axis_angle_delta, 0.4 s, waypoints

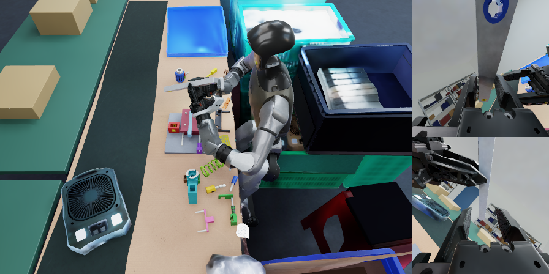R 276 -39 256, 77 45 46, 6 -76 65, 42. L 264 5 303, 27 -82 50, -57 -56 -61, 28. Camera 260 737 948, -3 -61 -79, -100 5 0

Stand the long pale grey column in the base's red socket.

right position: 3.1 2.0 2.1; rotation: 0.57 -0.55 0.61 0.8; gripper: 4.2
left position: 0.0 0.0 0.0; gripper: 0.0
